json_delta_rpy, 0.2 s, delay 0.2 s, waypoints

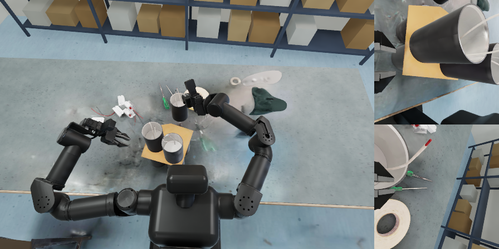R 614 32 270, 69 42 -59, 52 -85 1, 11. L 308 323 270, -5 -70 -71, -100 8 0, 28. Camera -139 -14 1281, 49 2 -87, 5 -100 0

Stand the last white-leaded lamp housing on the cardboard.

{"right": {"position": {"x": -23.7, "y": -3.3, "z": 60.6}, "rotation": {"roll": 0.6, "pitch": -0.6, "yaw": 3.0}, "grip": 0.00}, "left": {"position": {"x": -0.3, "y": -0.5, "z": 0.8}, "rotation": {"roll": -0.2, "pitch": 0.2, "yaw": 0.1}, "grip": 0.27}}
